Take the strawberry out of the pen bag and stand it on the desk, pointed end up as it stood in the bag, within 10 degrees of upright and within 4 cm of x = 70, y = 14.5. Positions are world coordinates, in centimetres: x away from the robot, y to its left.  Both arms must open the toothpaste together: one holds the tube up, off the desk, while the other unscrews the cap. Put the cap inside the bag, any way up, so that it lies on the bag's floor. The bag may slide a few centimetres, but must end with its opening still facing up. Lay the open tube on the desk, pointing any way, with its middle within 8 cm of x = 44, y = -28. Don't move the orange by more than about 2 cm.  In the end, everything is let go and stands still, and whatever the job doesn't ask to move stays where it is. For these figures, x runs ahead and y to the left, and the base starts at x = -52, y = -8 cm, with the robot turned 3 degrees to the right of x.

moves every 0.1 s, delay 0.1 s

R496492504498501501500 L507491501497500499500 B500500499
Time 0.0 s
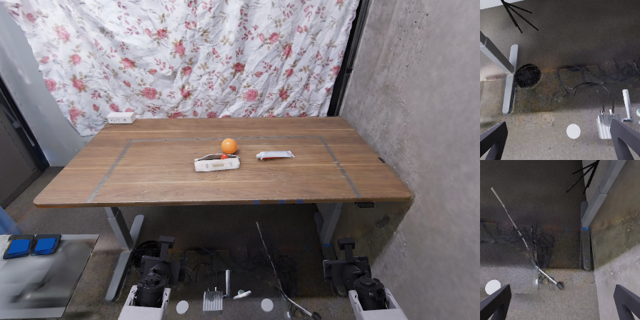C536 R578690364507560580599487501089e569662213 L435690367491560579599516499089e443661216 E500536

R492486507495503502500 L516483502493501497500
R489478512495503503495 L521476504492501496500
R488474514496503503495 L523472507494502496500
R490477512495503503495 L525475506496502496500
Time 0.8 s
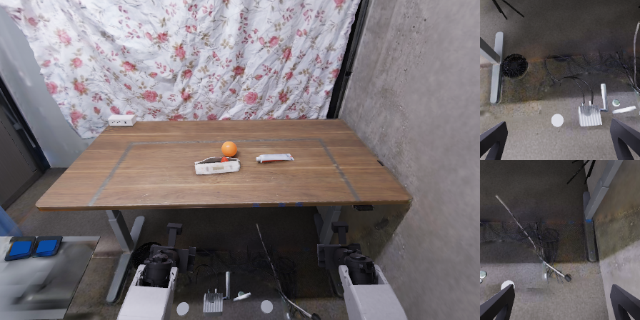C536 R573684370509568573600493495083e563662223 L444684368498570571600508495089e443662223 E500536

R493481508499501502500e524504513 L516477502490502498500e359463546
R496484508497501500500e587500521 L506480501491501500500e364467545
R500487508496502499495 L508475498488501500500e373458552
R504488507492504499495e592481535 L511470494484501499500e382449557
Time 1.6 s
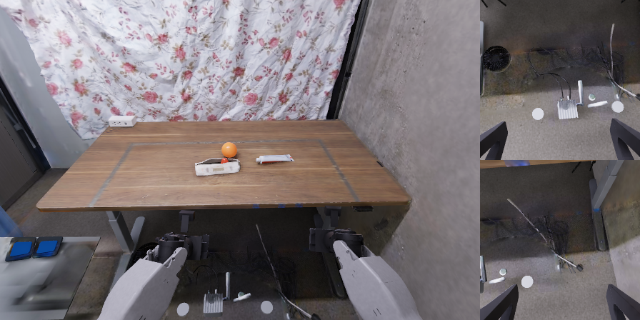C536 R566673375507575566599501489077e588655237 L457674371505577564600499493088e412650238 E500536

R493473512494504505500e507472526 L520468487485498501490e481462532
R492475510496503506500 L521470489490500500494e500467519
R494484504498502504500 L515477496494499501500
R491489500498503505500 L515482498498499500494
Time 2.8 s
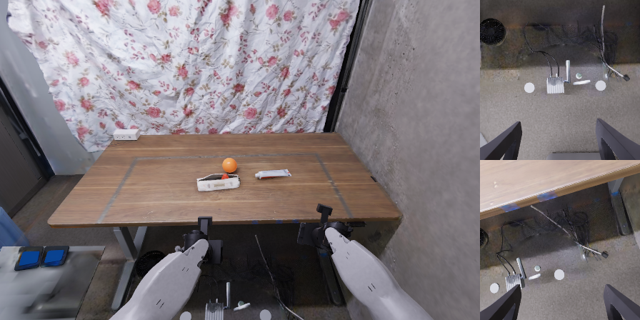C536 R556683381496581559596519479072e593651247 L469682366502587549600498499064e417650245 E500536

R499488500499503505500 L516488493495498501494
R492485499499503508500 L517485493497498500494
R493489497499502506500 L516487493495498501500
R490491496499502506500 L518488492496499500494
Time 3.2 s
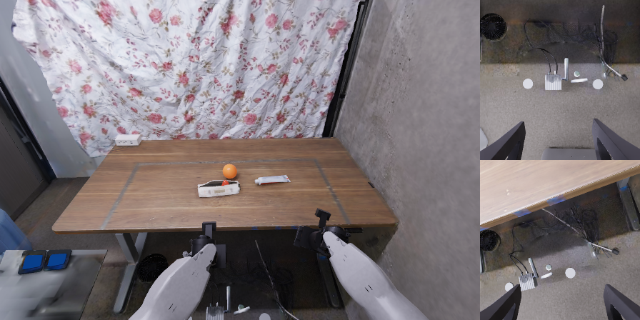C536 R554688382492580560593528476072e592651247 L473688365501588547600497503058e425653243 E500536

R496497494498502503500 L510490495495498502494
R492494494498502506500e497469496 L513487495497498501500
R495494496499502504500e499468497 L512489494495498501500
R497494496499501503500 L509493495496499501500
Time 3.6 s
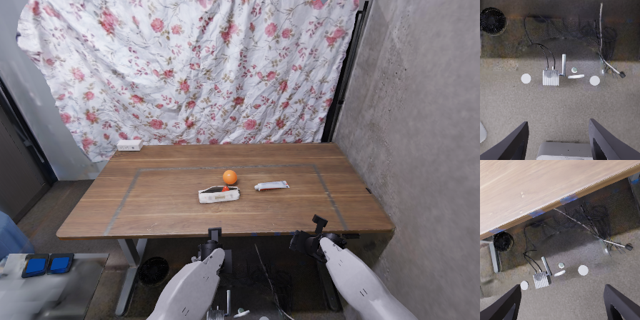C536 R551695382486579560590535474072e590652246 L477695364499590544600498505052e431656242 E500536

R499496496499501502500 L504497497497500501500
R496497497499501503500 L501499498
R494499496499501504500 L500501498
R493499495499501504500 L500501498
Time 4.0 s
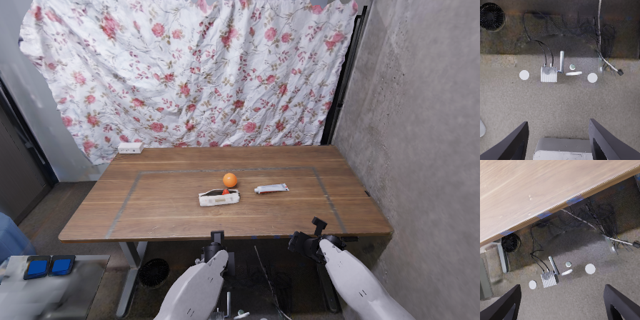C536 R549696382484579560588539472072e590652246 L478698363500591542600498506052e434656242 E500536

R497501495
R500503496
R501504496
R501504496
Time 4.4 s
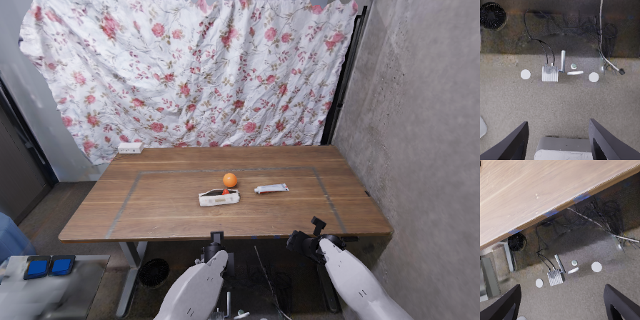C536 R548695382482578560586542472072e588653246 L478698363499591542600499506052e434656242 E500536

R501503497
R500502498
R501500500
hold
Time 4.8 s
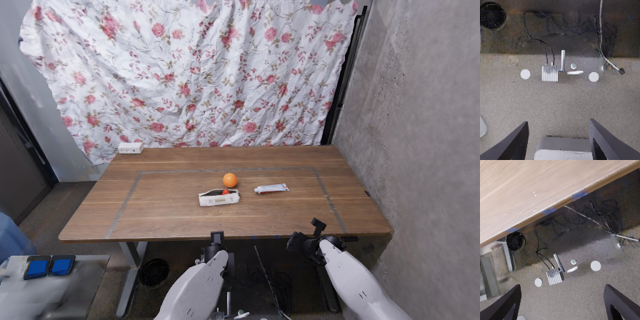C536 R548696381482578559586542471072e588653245 L478698363499591542600499506052e434656242 E500538

E501614
E501614
E501574
E501515
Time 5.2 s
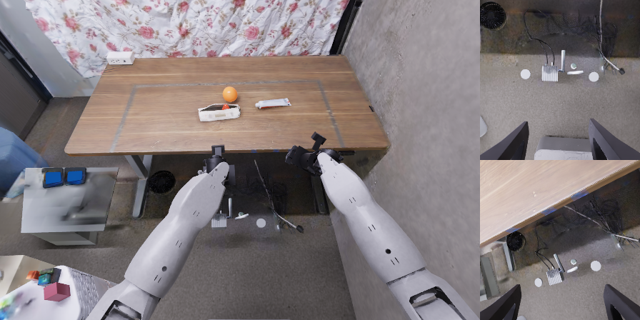C557 R547690378482578559586542472072e588647242 L478693359499591542600499506052e434650238 E500556

hold
B504502498
B509504497
B513506497
B517508497
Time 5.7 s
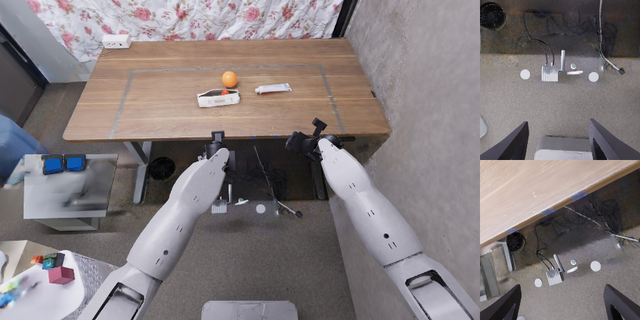C559 R547690378482578559586542472072e588647242 L478692359499591542600499506052e434650238 E500559

B518508496
B518509496
B518509497
B518509496
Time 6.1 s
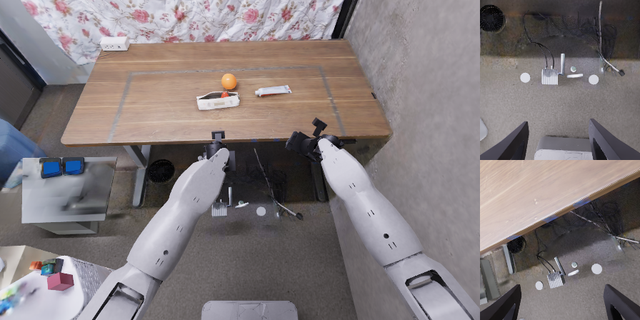C559 R547690378482578559586542472072e588647242 L478692359499591542600499506052e434650238 E500559

B518509496
B518509497
B518509497
B518509497
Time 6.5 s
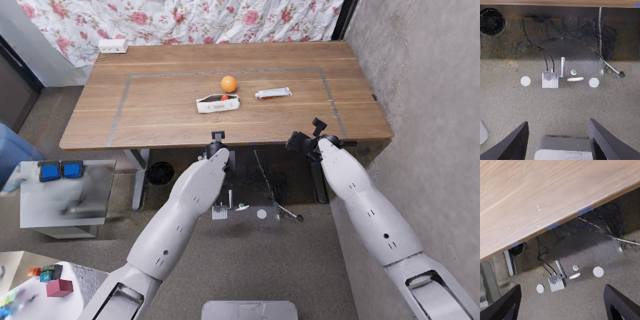C559 R547690378482578559586542472072e588647242 L478692359499591542600499506052e434650238 E500559

B518509496
B518509496
B518509496
B518509496
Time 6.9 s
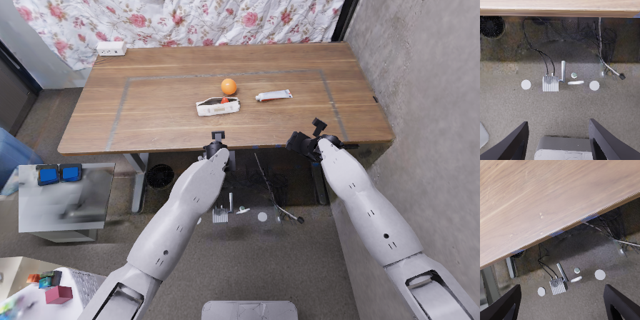C559 R547690378482578559586542472072e588647242 L478692359499591542600499506052e434650238 E500559

B518509497
B518509497
B518509496
B518509496
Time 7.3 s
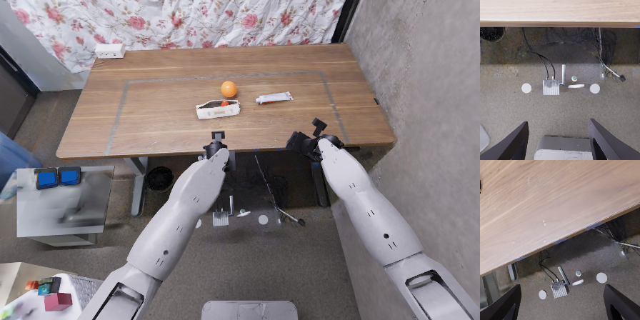C559 R547690378482578559586542472072e588647242 L478692359499591542600499506052e434650238 E500559

B518509496
B518509497
B518509497
B518509497
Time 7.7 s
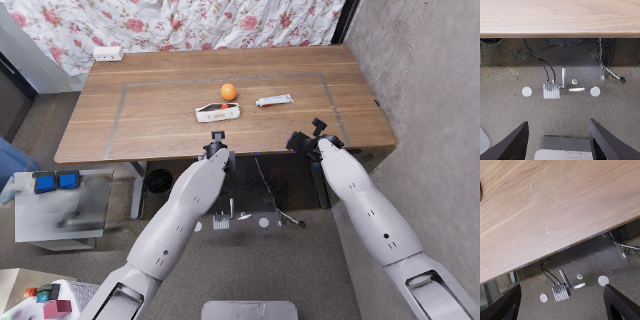C559 R547690378482578559586542472072e588647242 L478692359499591542600499506052e434650238 E500559

B518509496
B518509496
B518509496
B518509497
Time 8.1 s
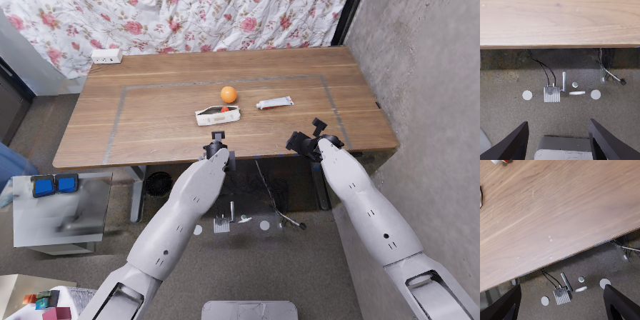C559 R547690378482578559586542472072e588647242 L478692359499591542600499506052e434650238 E500559

B518509497
B518509496
B518509496
B518509496
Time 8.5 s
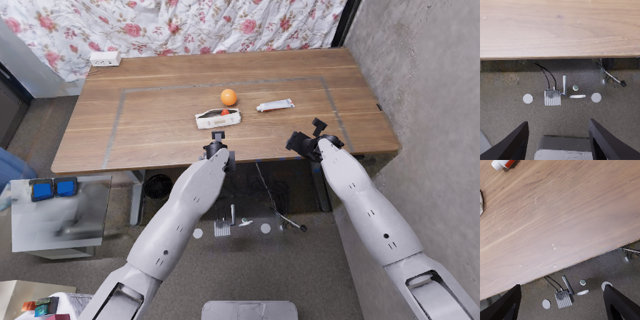C559 R547690378482578559586542472072e588647242 L478692359499591542600499506052e434650238 E500559

B517509496
B517509497
B517509497
B518509497
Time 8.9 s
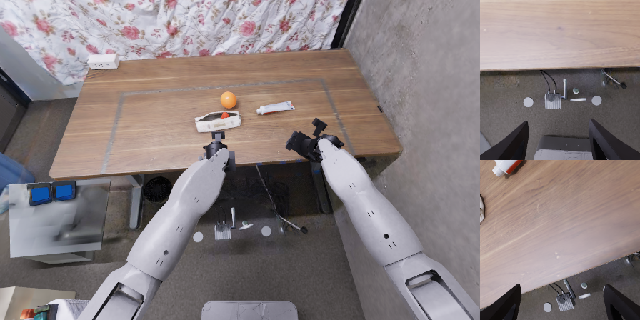C559 R547690378482578559586542472072e588647242 L478692359499591542600499506052e434650238 E500559

B518509496
B518509496
B518509497
B518509496
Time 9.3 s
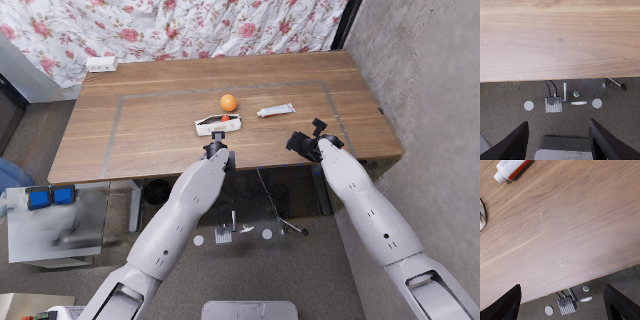C559 R547690378482578559586542472072e588647242 L478692359499591542600499506052e434650238 E500559

B518509496
B518509496
B518509497
B518509497
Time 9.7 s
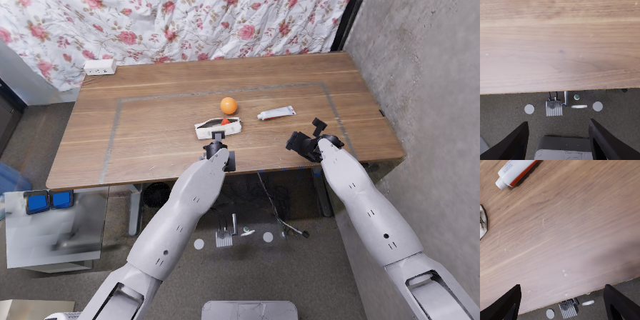C559 R547690378482578559586542472072e588647242 L478692359499591542600499506052e434650238 E500559

B518509497
B518509496
B518509496
B518509496
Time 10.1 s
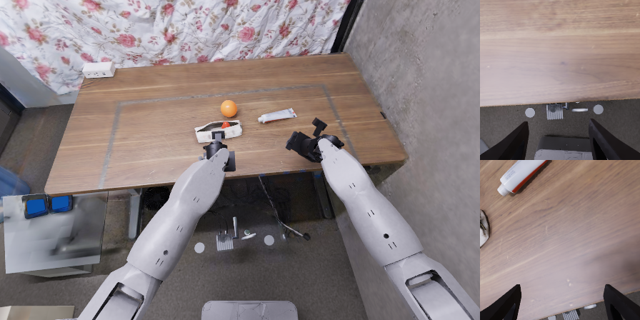C559 R547690378482578559586542472072e588647242 L478692359499591542600499506052e434650238 E500559

B518509496
B518509497
B518509497
B518509497
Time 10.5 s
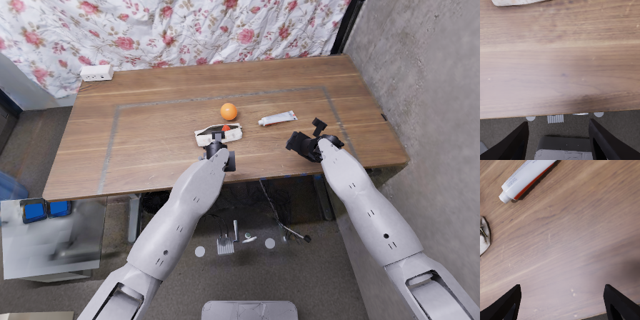C559 R547690378482578559586542472072e588647242 L478692359499591542600499506052e434650238 E500559

B518509496
B518509496
B518509496
B518509497
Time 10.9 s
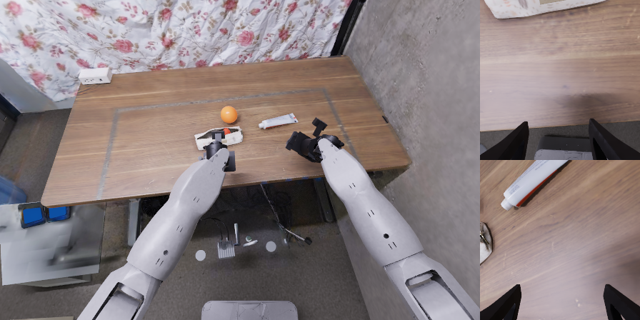C559 R547690378482578559586542472072e588647242 L478692359499591542600499506052e434650238 E500559

B517509497
B517509497
B517509496
B518509496
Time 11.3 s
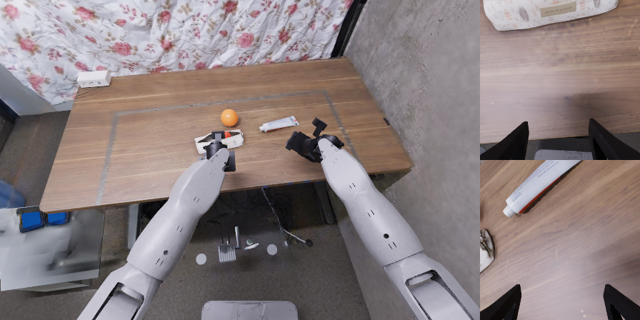C559 R547690378482578559586542472072e588647242 L478692359499591542600499506052e434650238 E500559

B518509496
B518509496
B518509497
B518509497
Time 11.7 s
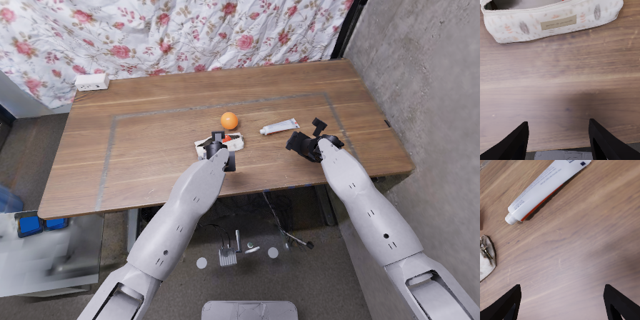C559 R547690378482578559586542472072e588647242 L478692359499591542600499506052e434650238 E500559

B518509497
B518509496
B518509496
B518509496
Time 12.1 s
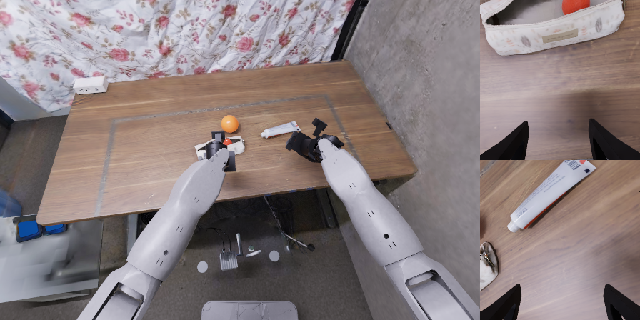C559 R547690378482578559586542472072e588647242 L478692359499591542600499506052e434650238 E500559

B518509496
B518509497
B518509497
B518509497
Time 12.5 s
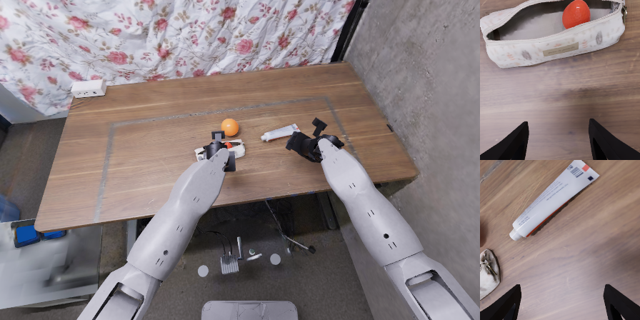C559 R547690378482578559586542472072e588647242 L478692359499591542600499506052e434650238 E500559

B517509496
B517509496
B517509496
B518509496
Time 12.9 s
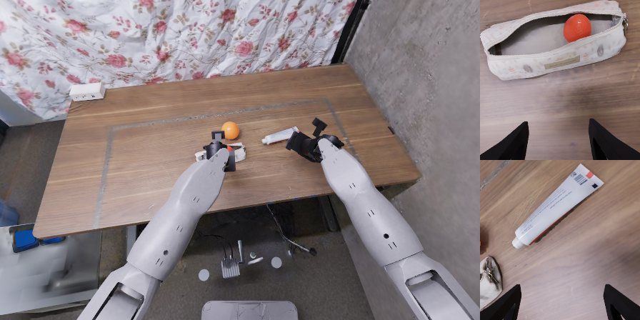C559 R547690378482578559586542472072e588647242 L478692359499591542600499506052e434650238 E500559

B518509497
B518509497
B518509496
B518509496
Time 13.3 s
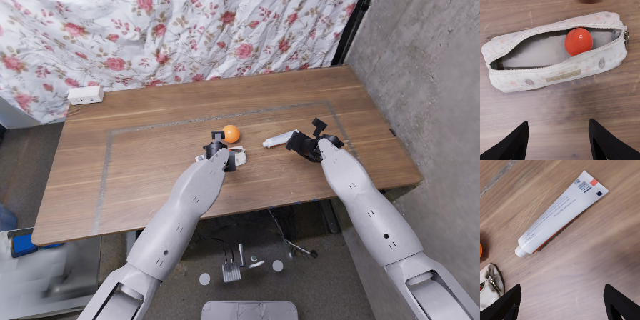C559 R547690378482578559586542472072e588647242 L478692359499591542600499506052e434650238 E500559

B518509496
B518509497
B518509497
B518509496
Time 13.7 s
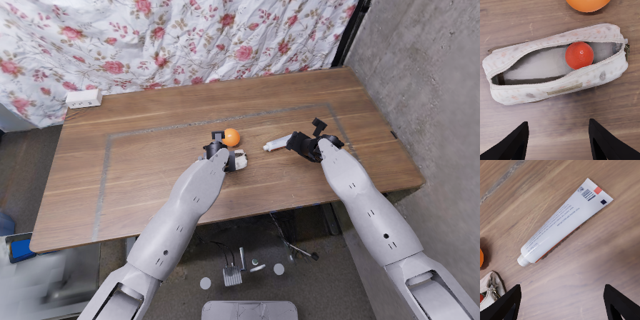C559 R547690378482578559586542472072e588647242 L478692359499591542600499506052e434650238 E500559

B518509496
B513507497
B508505499
B504503500
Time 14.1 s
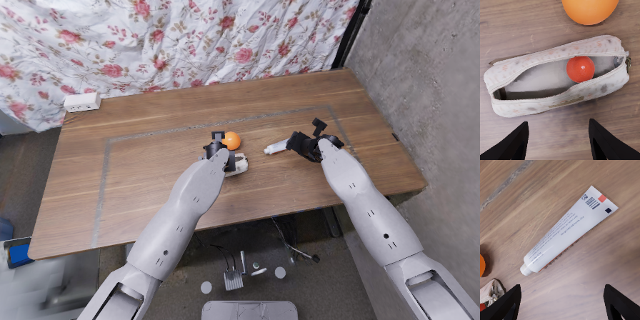C559 R547690378482578559586542472072e588647242 L478692359499591542600499506052e434650238 E500559

hold
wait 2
R497503505499508500500 L508505511504495501500
R495506510498516500500 L515512522508491501500
R489505507499512502500 L516511518505493501500
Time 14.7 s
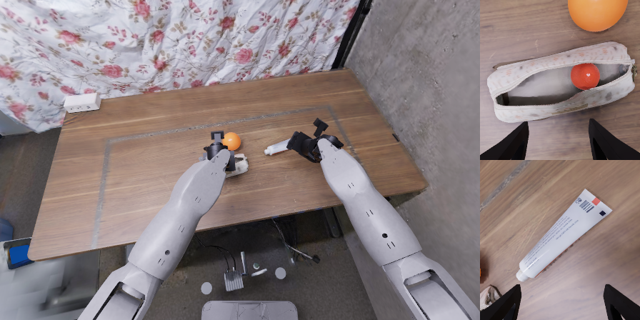C559 R549692378488579559584540464072e586647242 L477694361495589545599500511052e435650239 E500559

R484503508499511502500 L520507519506494500500
R493504512499515501500 L518509525509490501500
R498504511499513500500e467501507 L512508521506492501500
R489503511499512501500e462500508 L511503507
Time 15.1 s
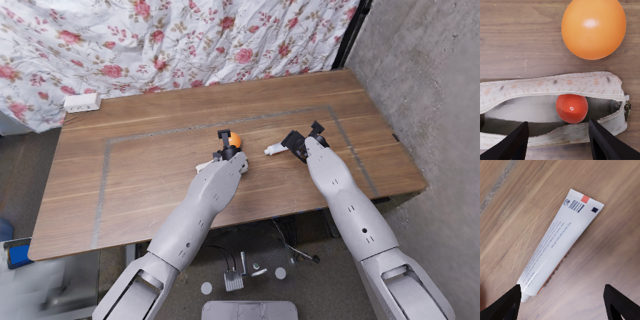C559 R547695382498581559576540448072e575648245 L483700369487585552597501523052e443650243 E500559

R488506511498516501500 L506496502e513501497
R486510512497519501500 L501497501e512502495
R486506514498519501500 L502498501
R491500511500512501500e470492513 L507500498
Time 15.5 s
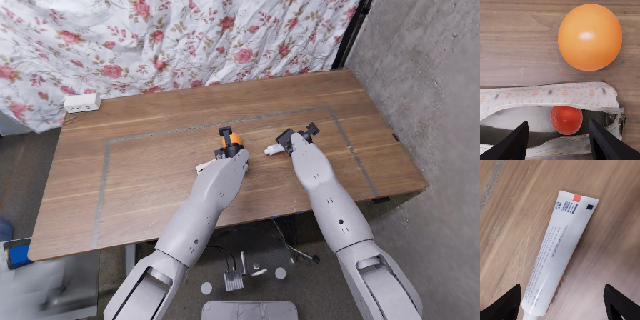C559 R544699385511583555562538431072e561647249 L483699372487584553597500524052e447650244 E500559

R493500511500510500495e473492513 L505501498
R494502510499512500495 L500499500e510501495
R493507506497512500500 Le512501494
R491499507499506501500
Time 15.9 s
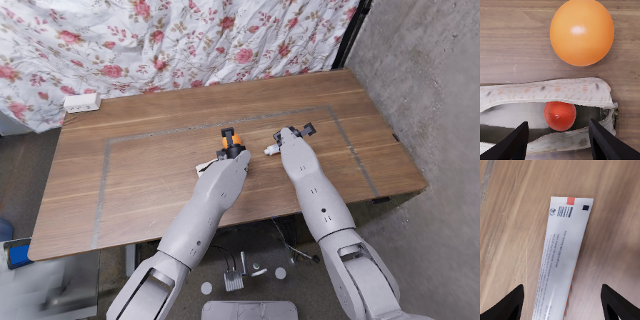C559 R543702388520584551549536421067e552645255 L485699371487584553597500523052e449650243 E500559

R494496508500506501500 L503500499
R499500507500508500500
R499503506499509500500 L498498501
R496502506499508500500 Le512501494
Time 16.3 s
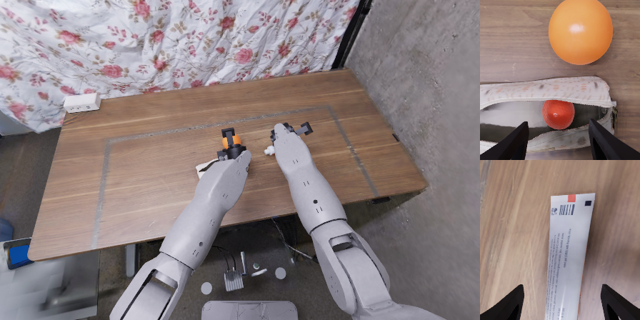C559 R542702391525584548541536416067e547642259 L486699371488584552597500523052e451650242 E500559

R494500507500507500500 Le513501494
R494498505500504500500 L502500498
R496497503 L503500498
R500498501 L498499500
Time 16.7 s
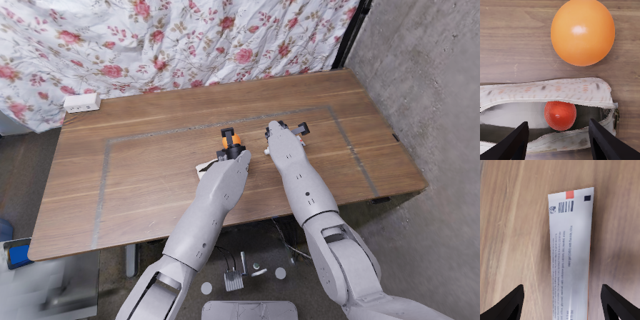C559 R540703393528585545534535413067e543639262 L486699371488584553597500523052e453651241 E500559

R501498500 L497498501
R502498500 L498498501
L500498501
hold
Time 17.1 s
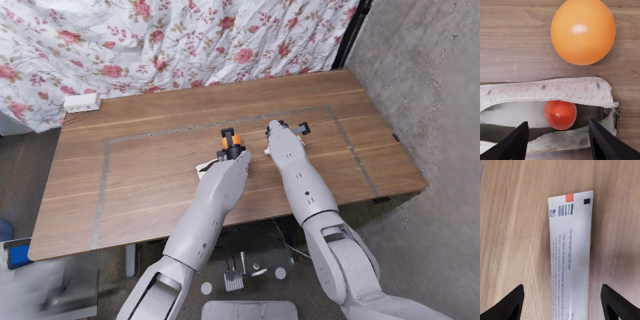C559 R541703393529584545534535413067e543639263 L485699371488584552597500523052e453651241 E500559

hold
hold
hold
hold
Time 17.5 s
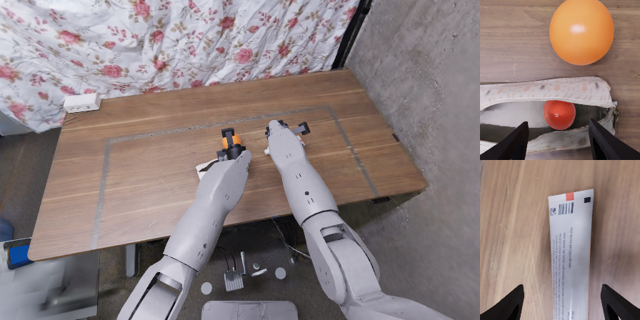C559 R540703393529585545534535413067e542638263 L485699371488584553597500523052e454651241 E500559

hold
R504510503496500498500 L500505501
R507518506493499497500 L500509502
R506514507495499498500 L499508502
R505507509497499499500 L498506502
R505508508497499498500 L499505502
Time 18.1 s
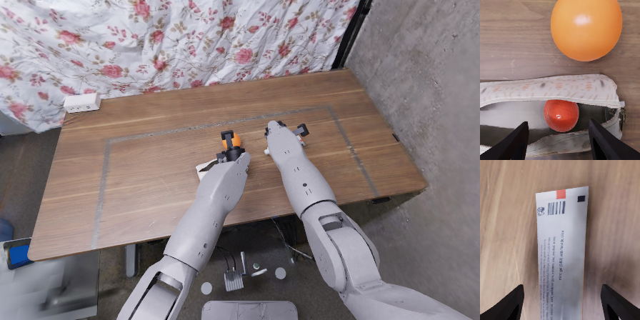C559 R542709394531587539535528411067e542635269 L485703370488585552597500523052e454651241 E500559

R506511505495499498500 L499505503e506499499
R504507505496500499500 L498504503e507499499
R502504506 L501503501
R500500505500500500494 L502504501
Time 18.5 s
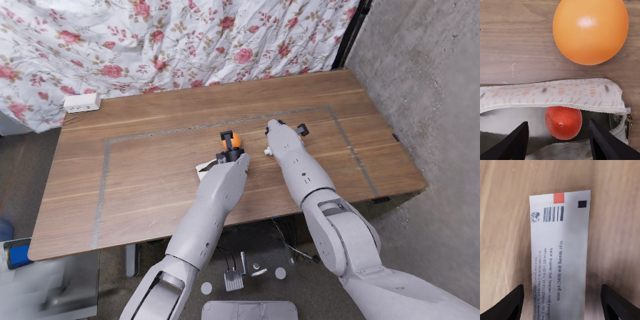C559 R544714395533588535537522410067e542630275 L484704372487584553597500524052e455651241 E500559

R500498502500500500494 L501506502
R500498501500500500488e507499502 L500507502
R500499501500500500488e508499502 L500505503
R504498501500500499488 L499502503501501500494
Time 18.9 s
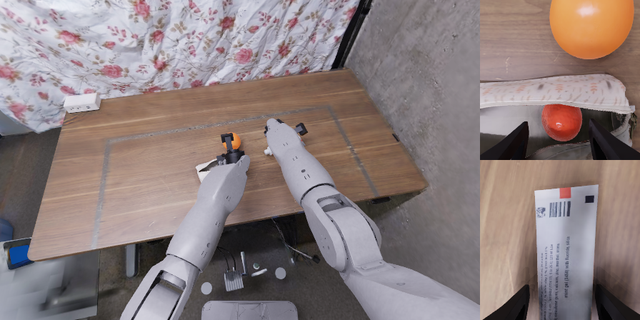C559 R542714395532588535538522410054e542629276 L485708371488585552597500523052e455651241 E500559

R507497502500501499488 L499500502501501500494
R502498501500500500488 L499499500500500500488e504499498
R499499501500500500488 L497499501500499501488e504499499
R499499500500500500488 L500499500500500500488
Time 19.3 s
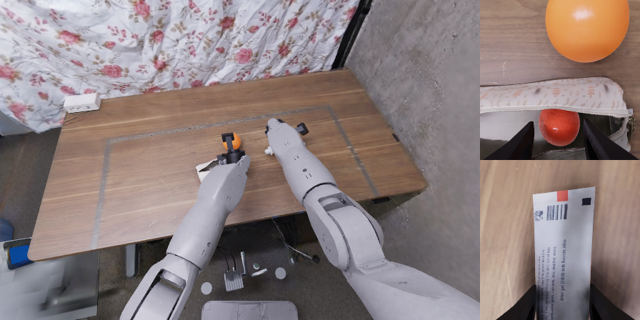C559 R544714396533588534537521410044e543629277 L485707372488584553597499523039e455651242 E500559

R499498501501500500494 L502499500500500500488
R499499500500500500494 L500499500500500500488
R500499500500500500494 L499499501500500500488
R500499500500500500504 L498499500500500500494
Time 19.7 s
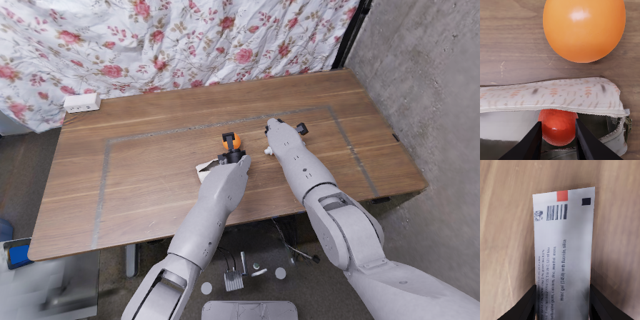C559 R544714396533588534537521410043e544629277 L486707372489584553598499522029e456651242 E500559

L499499500500500500494
L499499500500500500494
L500498501500500500504
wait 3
R499491500 L500493500
R499484500501499501500 L500486500
